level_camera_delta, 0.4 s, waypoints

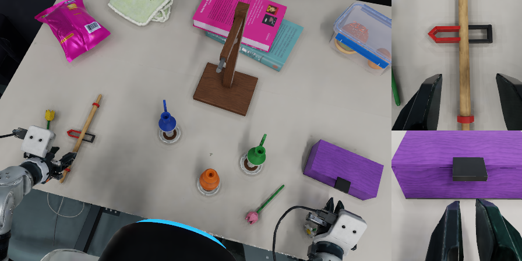R 306 639 81, 41 33 85, 90 1 -44, 9. L -308 638 197, 19 76 63, 96 0 -29, 40. Camera 693, 0 93 37, 100 0 0

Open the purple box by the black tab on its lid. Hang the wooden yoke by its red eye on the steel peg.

R515500530504501499501 L504534527498498500499
